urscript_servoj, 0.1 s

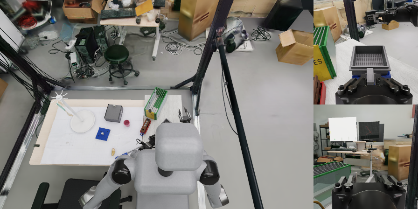R joints -84 71 21 118 13 -7 4, 496 -148 166, 97 24 -9, 24 -97 0, 40. L joints 94 -53 -1 -133 -7 22 -5, 311 14 87, 71 -54 -45, -64 -76 -9, 16. Camera -105 30 1365, 47 1 -88, 1 -100 -1
servoj([-1.4641, 1.2331, 0.3609, 2.0664, 0.2309, -0.1207, 0.0618]) # right
rq_move(140) # right
servoj([1.6482, -0.9231, -0.0251, -2.3223, -0.1214, 0.3839, -0.0806]) # left
rq_move(209) # left

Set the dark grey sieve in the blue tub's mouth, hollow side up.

rq_move(138) # right
servoj([1.6666, -0.9211, -0.0197, -2.3228, -0.1139, 0.3715, -0.0873]) # left
rq_move(255) # left
